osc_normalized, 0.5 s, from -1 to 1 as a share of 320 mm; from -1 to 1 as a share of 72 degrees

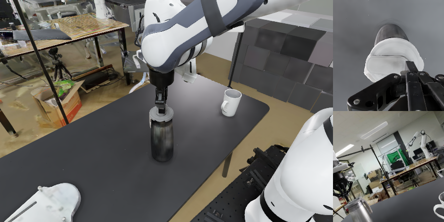R 423 79 262, 1 0 -100, -71 71 0, 0. Camera 5 398 687, 60 -49 -63, -63 -78 0

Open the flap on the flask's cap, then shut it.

[0.000, -0.002, -0.033, 0.000, 0.000, 0.000, 1.00]
